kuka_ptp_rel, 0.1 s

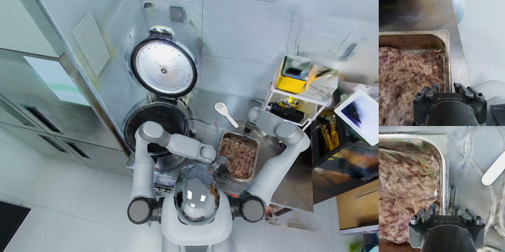R joints -135 -53 57 73 62 -23 -47, 531 -359 58, 1 8 -100, 93 -37 -2, 37. L joints 152 86 -87 -100 -77 24 13, 258 -224 62, -18 -51 -84, -93 36 -2, 35. Camera -149 11 1374, 52 0 -85, -3 -100 -2

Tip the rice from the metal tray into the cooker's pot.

R: PTP_REL {A1 -0.26, A2 -0.23, A3 0.02, A4 -0.10, A5 0.11, A6 -0.07, A7 0.23}
R: GRIP(36.3)
L: PTP_REL {A1 0.25, A2 0.19, A3 0.09, A4 0.23, A5 0.10, A6 -0.09, A7 -0.14}
L: GRIP(33.5)
